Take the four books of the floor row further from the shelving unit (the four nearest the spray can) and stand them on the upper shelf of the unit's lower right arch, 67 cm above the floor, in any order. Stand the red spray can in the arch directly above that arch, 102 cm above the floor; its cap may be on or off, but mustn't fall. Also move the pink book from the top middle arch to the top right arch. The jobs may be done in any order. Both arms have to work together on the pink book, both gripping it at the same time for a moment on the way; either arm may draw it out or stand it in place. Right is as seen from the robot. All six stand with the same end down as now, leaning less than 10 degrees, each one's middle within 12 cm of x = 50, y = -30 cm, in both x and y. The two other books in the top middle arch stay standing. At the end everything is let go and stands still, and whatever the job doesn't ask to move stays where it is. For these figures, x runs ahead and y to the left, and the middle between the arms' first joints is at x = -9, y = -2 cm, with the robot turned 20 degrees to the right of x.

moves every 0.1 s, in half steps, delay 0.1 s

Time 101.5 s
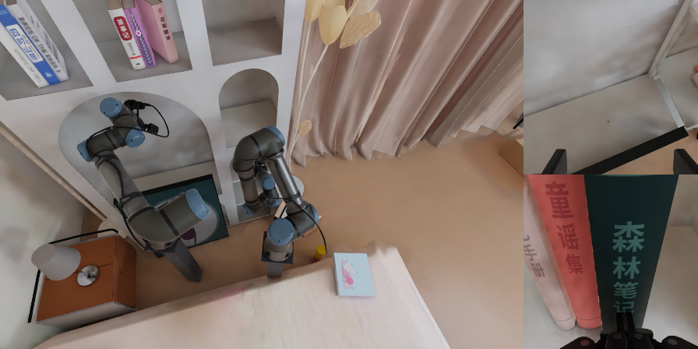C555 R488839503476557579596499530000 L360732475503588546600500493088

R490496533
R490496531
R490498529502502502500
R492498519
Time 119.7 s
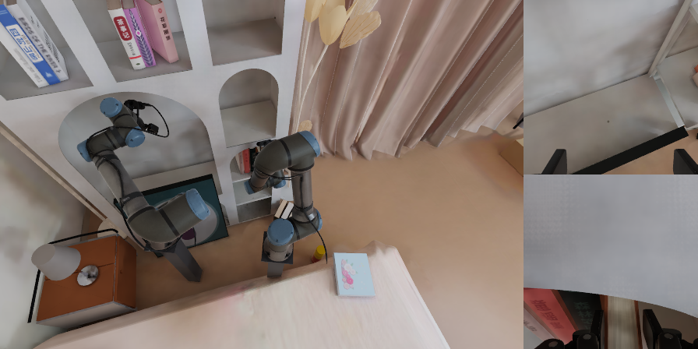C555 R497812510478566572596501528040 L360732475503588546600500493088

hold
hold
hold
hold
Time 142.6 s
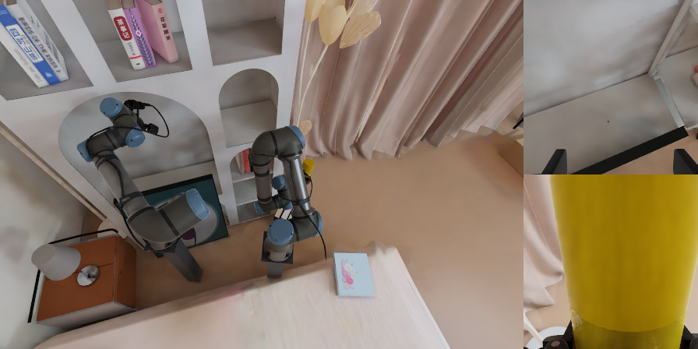C555 R567835489561553559571497429069 L360732475503588546600500493088

R383344554514444504490
R382336540516442500490
R384330524518442498490
R390332507521444494490
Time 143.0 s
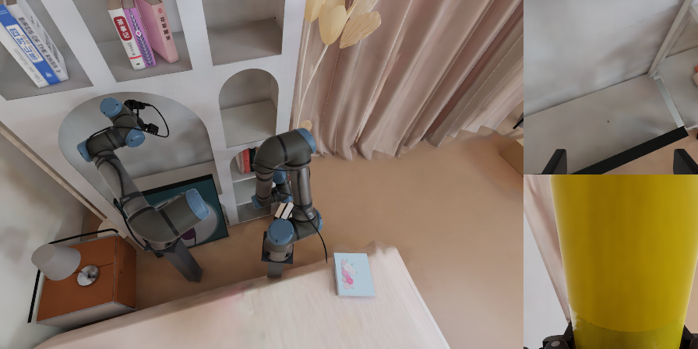C555 R546807498535549580591503459069 L360732475503588546600500493088

R400336492523446493490
R414350479525452491490
R429368471525458491490
R441392469523466491490
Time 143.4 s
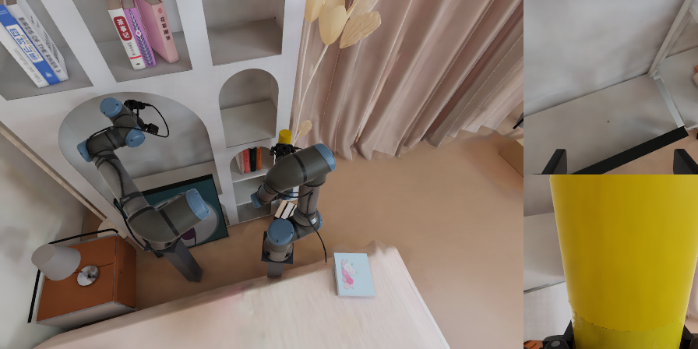C555 R529778497508535593600503491069 L360732475503588546600500493088

R457418473517476492490
R474450483511486495490
R489480493504494498490
R498496498
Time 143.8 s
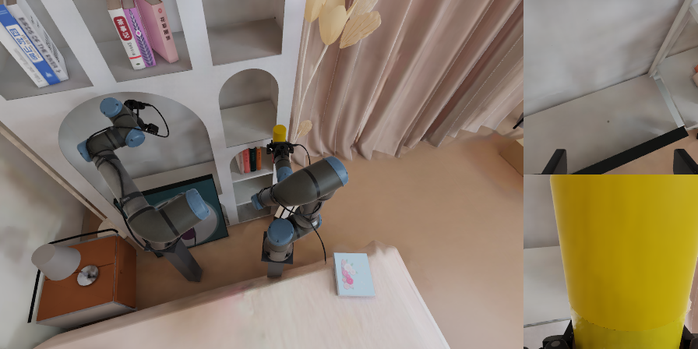C555 R522764492495525597600499505069 L360732475503588546600500493088

hold
hold
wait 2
R483492506500494500490
R440466515498480500490
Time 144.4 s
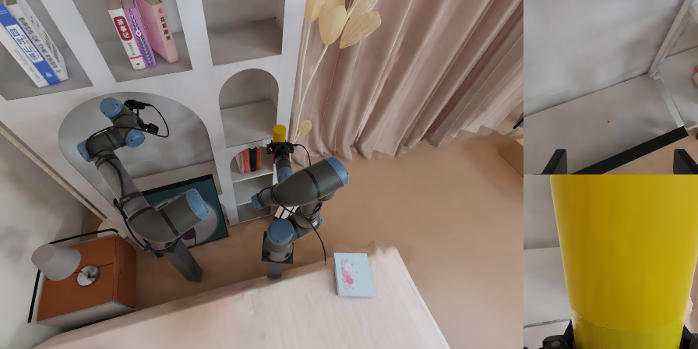C555 R521764492494525597600499506069 L360732475503588546600500493088

R389426521498462500490
R356388511498448502490
R354372492498444502490
R376376475500450502490
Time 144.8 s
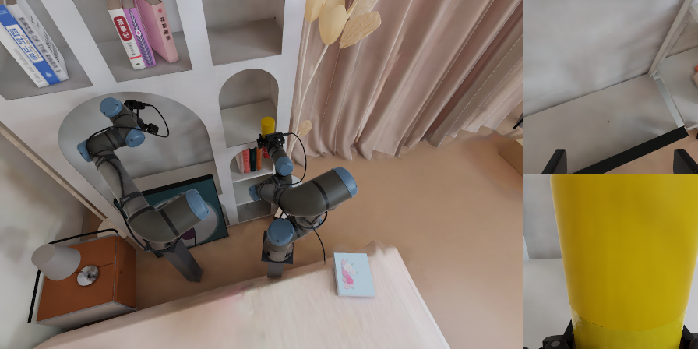C555 R502751494471527592595499530069 L360732475503588546600500493088

R421410474502466500490
R463456486502484500490
R492488497
hold
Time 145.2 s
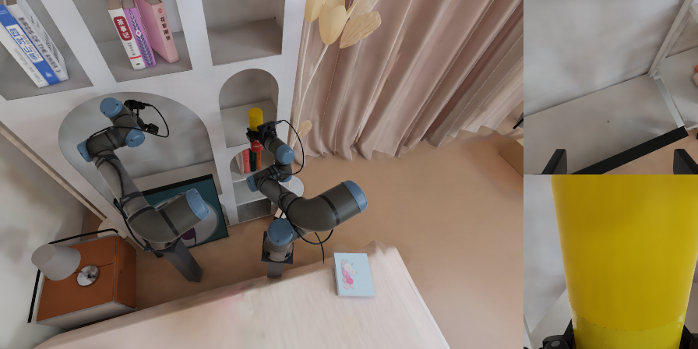C555 R488737491454526585588500548069 L360732475503588546600500493088

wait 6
R494498517500502500490
R478492564500506500490
R457494624500512500490
R441506670500514500490
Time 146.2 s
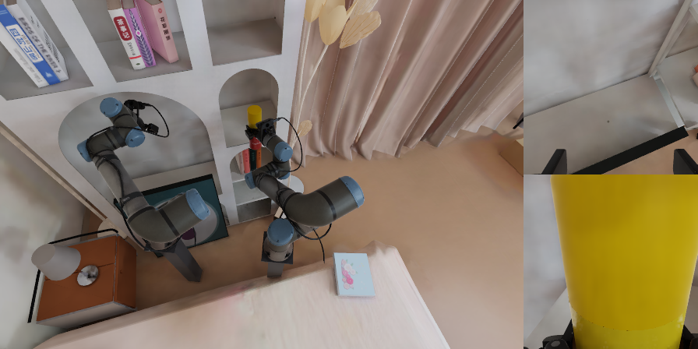C555 R486735498456526586589499546069 L360732475503588546600500493088

R436526682500514500490
R446536661502514500490
R463534608502510502490
R484518548
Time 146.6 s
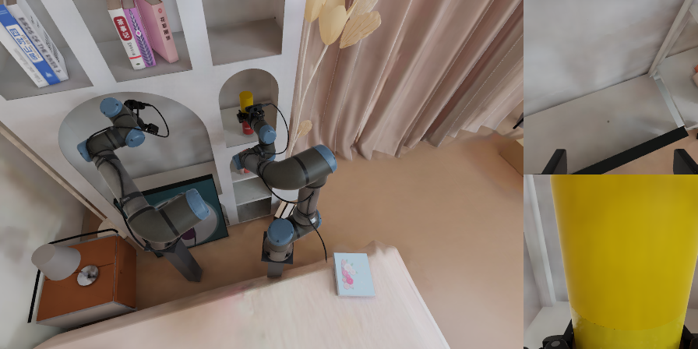C555 R475740528464526589593499538069 L360732475503588546600500493088

R495506511
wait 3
R500504500
R500512500
R500516500
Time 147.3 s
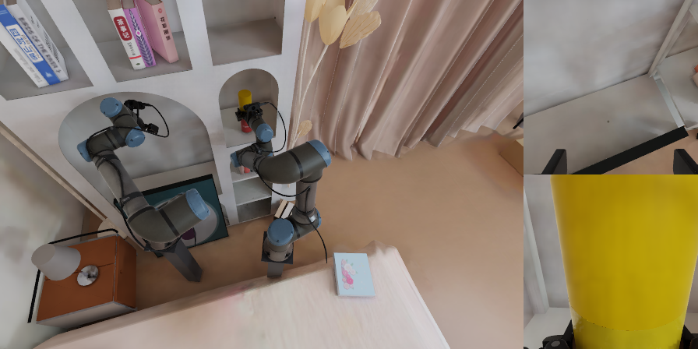C555 R474741532464525590593500537069 L360732475503588546600500493088

R500512498
R500506498
hold
hold
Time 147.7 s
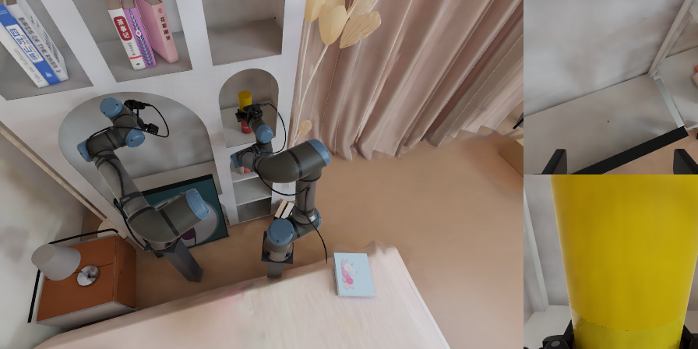C555 R474743532464525590593500537069 L360732475503588546600500493088

hold
R500500500498500498519
R500496500498500498519
R500496500498500500519
R500496500500500500512
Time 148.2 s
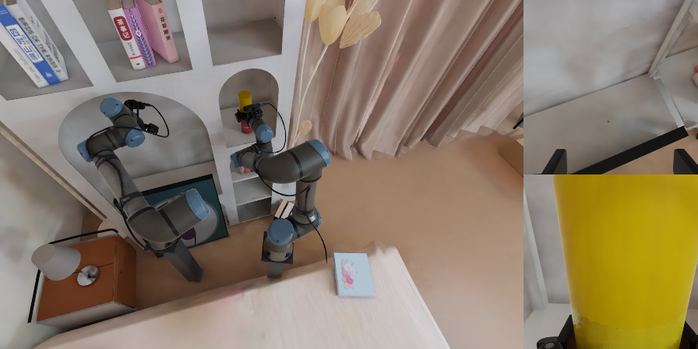C555 R474743532465526590593499537081 L360732475503588546600500493088

hold
hold
hold
hold
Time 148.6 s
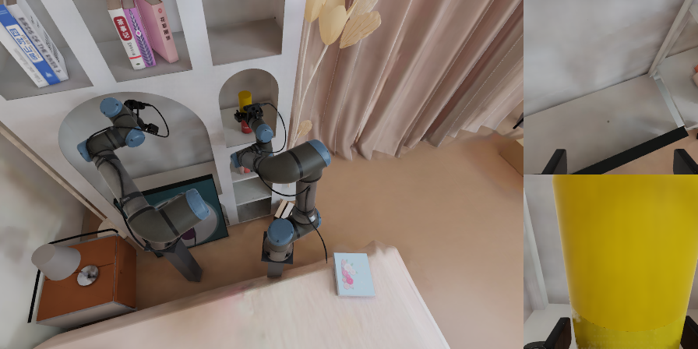C555 R474743532465526590593499537087 L360732475503588546600500493088

R504490482
R518476438
R539462380
R558464338
R569478329
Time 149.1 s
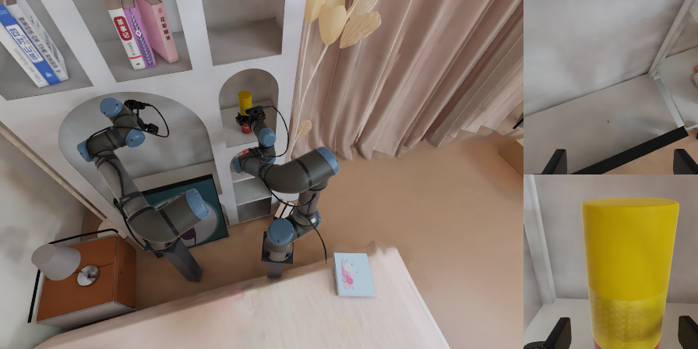C555 R479738518465526590593499537087 L360732475503588546600500493088

R566498353
R546508403
R521508456
R505504489
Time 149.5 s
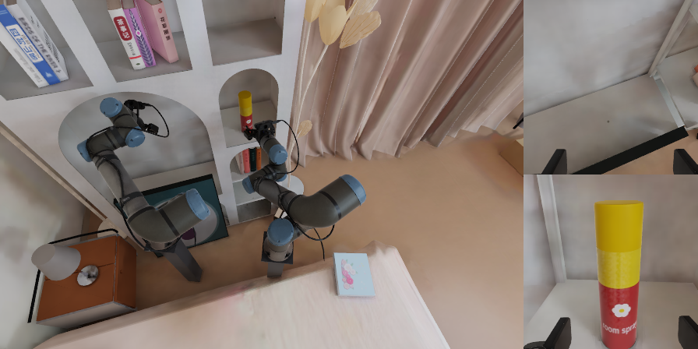C555 R489736494465526590593499537087 L360732475503588546600500493088

hold
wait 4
L515500496
L551500482
L596502457502500502500
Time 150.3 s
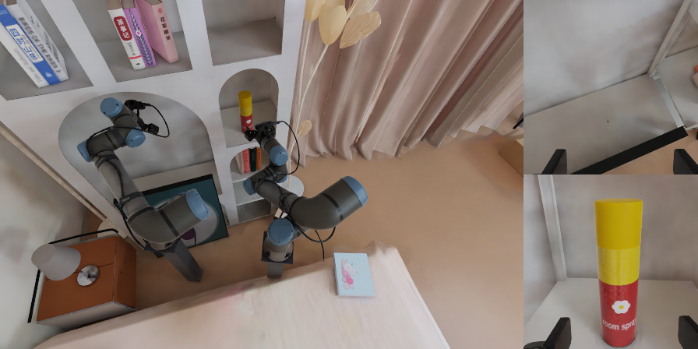C555 R489736494465526590593499537087 L362732474503589546600500493088

L631502431506500503500
L646504409510502503500
L642506394512502499500
L623508386514500498500
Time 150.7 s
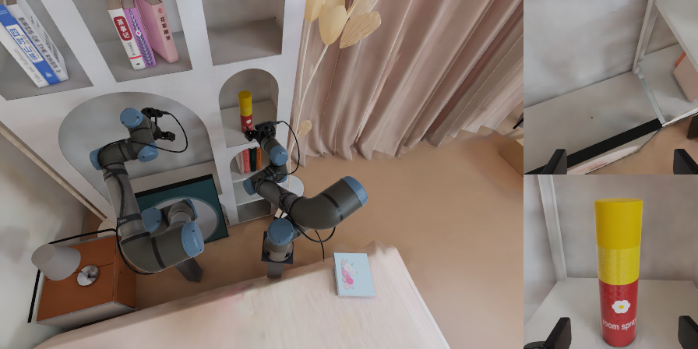C555 R489737494465526590593499537087 L385733461502587550600502493088

L596508393515500496500
L569506412513500495500
L539504442508500497500
L517502474
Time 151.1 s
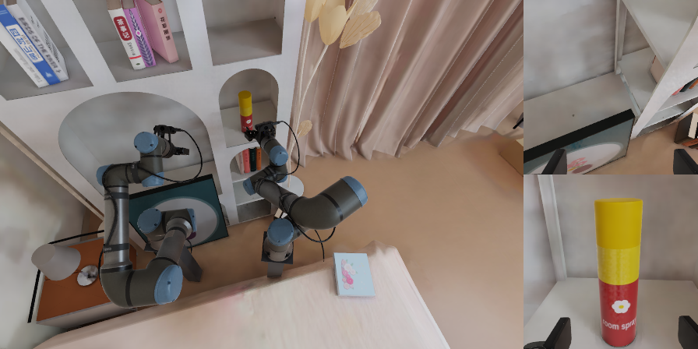C555 R489737494465526590593499537087 L402734443504582557600500492088

L503500494
hold
hold
hold
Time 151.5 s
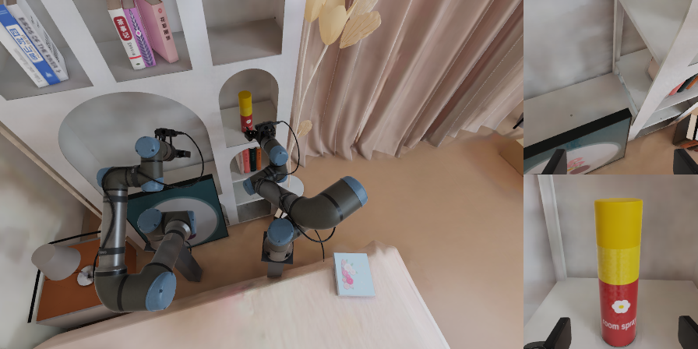C555 R489737494465526590593499537087 L403734441504582558600500493088

hold
L500490504
L500456514506500499500
L501406528514500500500
L503356543522500499500
L503316555526500499500
L502288563532500500500
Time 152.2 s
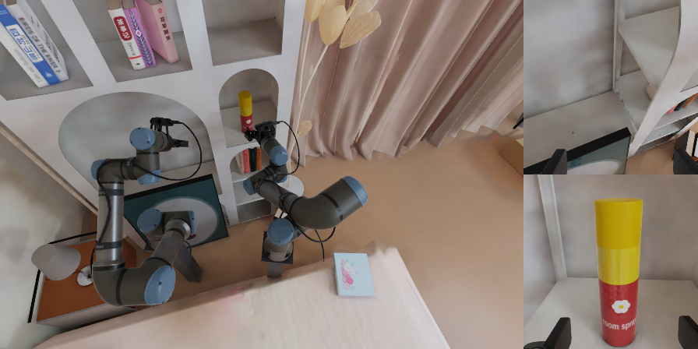C555 R489737494465526590593499537087 L403716447505576565600500493088

L504266567534500500500
L506256565538500499500
L508252563539500497500
L509260558539500497500
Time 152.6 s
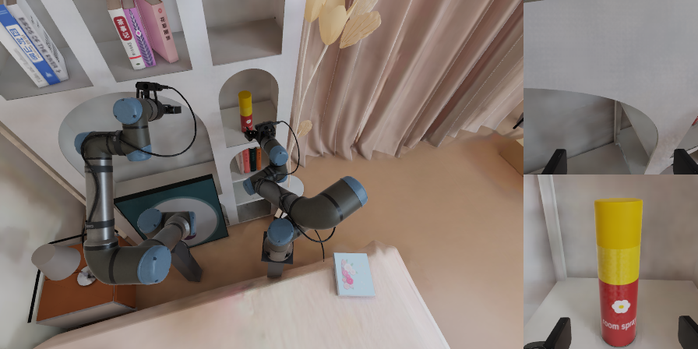C555 R489737494465526590593499537087 L404673459505559581600501493088

L510274552537502496500
L509296543535502496500
L508324535531502496500
L507356527527500497500
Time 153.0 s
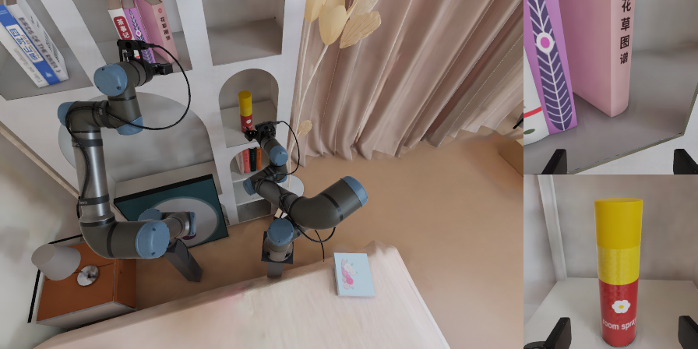C555 R489737494465526590593499537087 L406632468507539592600501492088

L506392519518500498500
L505434511512500499500
L502472504
L502494500
